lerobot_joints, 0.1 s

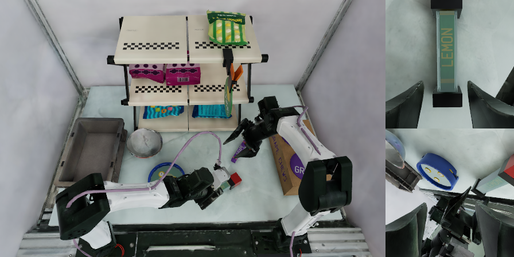R joints 8 96 77 -59 -34 50, 304 -147 158, 12 58 -81, -59 -61 -53, 63. L joints -67 93 50 -4 -4 -4, 168 -54 60, 34 -60 -72, -87 -50 0, 54. Camera -129 18 925, 56 -2 -83, -2 -100 1
{"right_j1.pos": 7.6, "right_j2.pos": 96.0, "right_j3.pos": 77.4, "right_j4.pos": -58.9, "right_j5.pos": -33.7, "right_j6.pos": 50.0, "right_grip.pos": 75, "left_j1.pos": -67.2, "left_j2.pos": 92.6, "left_j3.pos": 50.2, "left_j4.pos": -4.3, "left_j5.pos": -4.3, "left_j6.pos": -4.4, "left_grip.pos": 64}

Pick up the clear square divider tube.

{"right_j1.pos": 7.6, "right_j2.pos": 96.0, "right_j3.pos": 77.4, "right_j4.pos": -58.9, "right_j5.pos": -33.7, "right_j6.pos": 50.0, "right_grip.pos": 76, "left_j1.pos": -67.1, "left_j2.pos": 98.4, "left_j3.pos": 52.9, "left_j4.pos": -0.9, "left_j5.pos": -4.4, "left_j6.pos": -4.5, "left_grip.pos": 64}
